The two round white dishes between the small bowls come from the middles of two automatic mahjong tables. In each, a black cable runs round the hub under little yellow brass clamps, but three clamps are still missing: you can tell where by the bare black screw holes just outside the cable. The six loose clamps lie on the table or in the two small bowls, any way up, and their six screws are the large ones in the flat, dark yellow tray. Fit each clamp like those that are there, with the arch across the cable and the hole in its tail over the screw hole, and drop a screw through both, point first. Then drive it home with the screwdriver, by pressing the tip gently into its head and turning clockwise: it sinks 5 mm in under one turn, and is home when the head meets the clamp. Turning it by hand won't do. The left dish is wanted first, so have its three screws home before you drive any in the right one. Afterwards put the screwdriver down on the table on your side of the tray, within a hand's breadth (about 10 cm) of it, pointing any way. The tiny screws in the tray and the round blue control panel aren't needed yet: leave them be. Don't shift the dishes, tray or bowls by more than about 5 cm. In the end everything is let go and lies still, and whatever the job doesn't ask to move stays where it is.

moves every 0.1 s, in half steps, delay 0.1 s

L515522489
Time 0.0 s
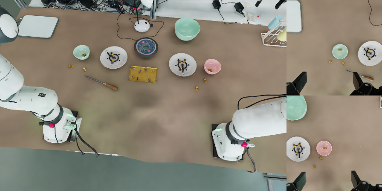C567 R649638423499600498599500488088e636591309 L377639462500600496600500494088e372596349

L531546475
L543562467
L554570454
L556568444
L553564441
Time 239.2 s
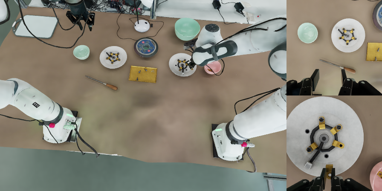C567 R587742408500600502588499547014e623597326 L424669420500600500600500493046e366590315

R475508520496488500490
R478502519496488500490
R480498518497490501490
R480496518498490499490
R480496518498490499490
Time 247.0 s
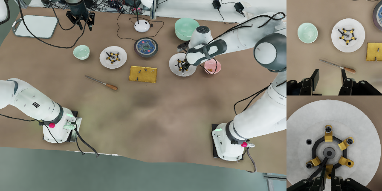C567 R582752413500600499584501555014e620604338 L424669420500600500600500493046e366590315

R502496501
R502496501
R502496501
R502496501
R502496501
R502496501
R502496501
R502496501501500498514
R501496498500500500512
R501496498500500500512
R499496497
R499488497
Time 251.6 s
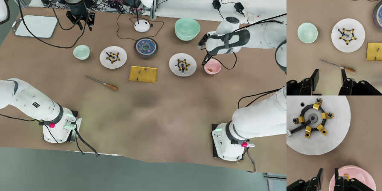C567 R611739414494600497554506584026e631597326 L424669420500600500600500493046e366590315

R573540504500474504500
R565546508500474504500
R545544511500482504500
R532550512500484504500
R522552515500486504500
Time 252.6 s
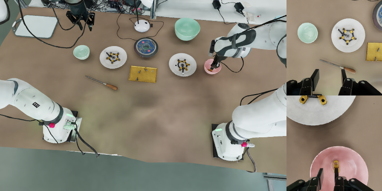C567 R627748412491599495532508594026e636599332 L424669420500600500600500493046e366590315

R514536520501492503500
R514536520501494503500
R509532521
R505528519
R501524520
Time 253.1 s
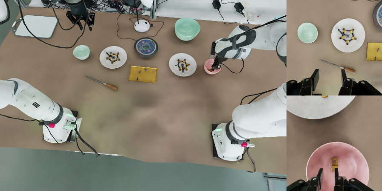C567 R630751412490599495528508596026e637600334 L424669420500600500600500493046e366590315

R500520522
R498518521
R498518521
R499518519
R501516515
R500510511
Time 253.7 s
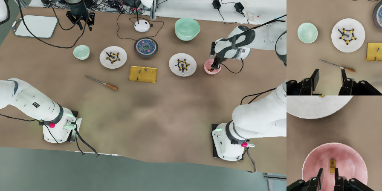C567 R630753413490599495528508596026e638602336 L424669420500600500600500493046e366590315

R502504505
hold
R503494497
R501492496
R502494494
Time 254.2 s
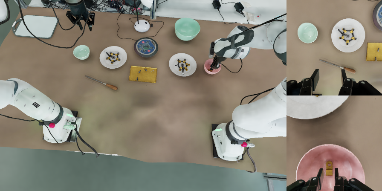C567 R630755415489599495528508596026e638603338 L424669420500600500600500493046e366590315

R502494494
R502494494
R500494494
R500494496
R500494496
R500500494502498494507
R500506494504496489507
R500508494504496489507
R497514490505498487500
R497518490506500483500
R498516493506502485500
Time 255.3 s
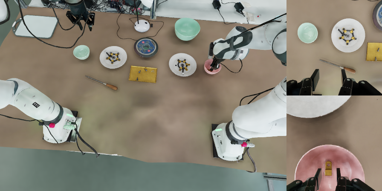C567 R630755415493600497525505597033e637603338 L424669420500600500600500493046e366590315

R498512493504502491500
R498508495500502494500
R503506497
R505504498
R503504497
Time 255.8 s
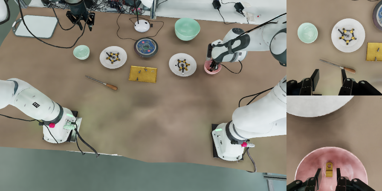C567 R629756415497600498525502597033e635603338 L424669420500600500600500493046e366590315

R499504497
R497504497
R499504497
R501504498
hold
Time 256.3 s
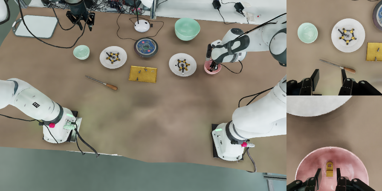C567 R629757414499600498526502597033e635603338 L424669420500600500600500493046e366590315

hold
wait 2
R499506502
R499510502
R499512502
R499516502
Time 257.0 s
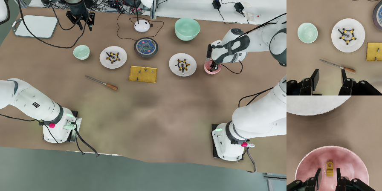C567 R630757414499600498526502597033e635603339 L424669420500600500600500493046e366590315

R499518502
R499520502
R499516502
R499514504
R499510504
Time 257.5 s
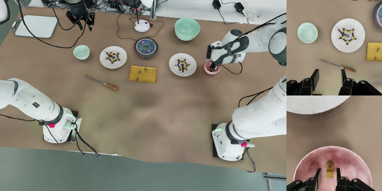C567 R630759414499600498526502597033e635604340 L424669420500600500600500493046e366590315

R499508504
R499506504
R499506504
R499506504
R500504504
R500504504
R500502506
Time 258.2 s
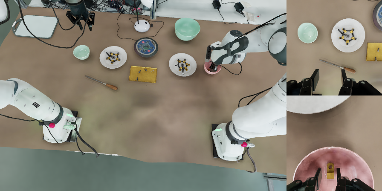C567 R630760413499600498526502597033e635604340 L424669420500600500600500493046e366590315

R500500506
R500498506
R500498504
hold
hold
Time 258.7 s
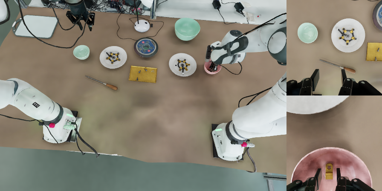C567 R630760414499600499526502597033e635605341 L424669420500600500600500493046e366590315

hold
hold
R501500498500500500467
R501500498500500500467
R501500498500500500468
R501500498500500500483
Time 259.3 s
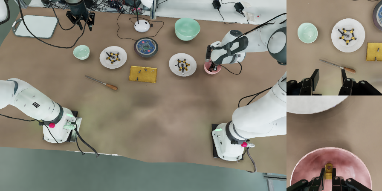C567 R630760414499600499526502597016e635604340 L424669420500600500600500493046e366590315

R500500500500500500486
R500500500500500500486
R500500500500500500486
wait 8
R500458500
R500416500
R478384500500496500490
R456360498500492500490
R429374494501490503490
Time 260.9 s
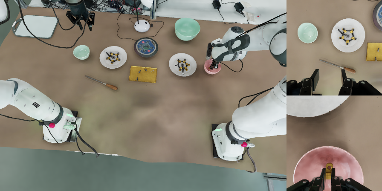C567 R629753416500600498525502597015e635602337 L424669420500600500600500493046e366590315

R413400492501488503490
R410430489500490504490
R405456490499492504490
R402468493499492504490
R407474497497492503490
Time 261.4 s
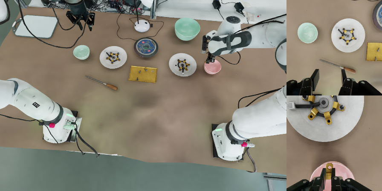C567 R615738417501600500517500599015e631597327 L424669420500600500600500493046e366590315

R406478500497492503490
R404484504497490503490
R408490506497490503490
R405500509497490503490
R404510510497490501490
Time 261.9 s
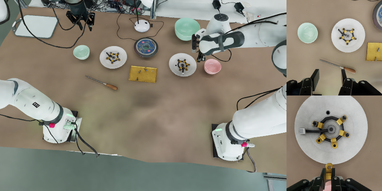C567 R598735418500600500511500599015e627597327 L424669420500600500600500493046e366590315

R408514510497490501490
R408522512497490501490
R410526511497488501490
R416526513498488499490
R438520511498492499490
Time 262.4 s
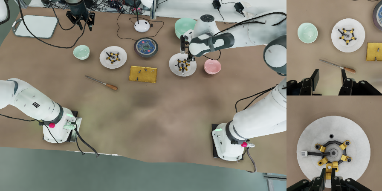C567 R581738419500600501504499600015e623601333 L424669420500600500600500493046e366590315

R449522510498492499490
R458522510497494501490
R463522507497494501490
R465520508499494502490
R467516507
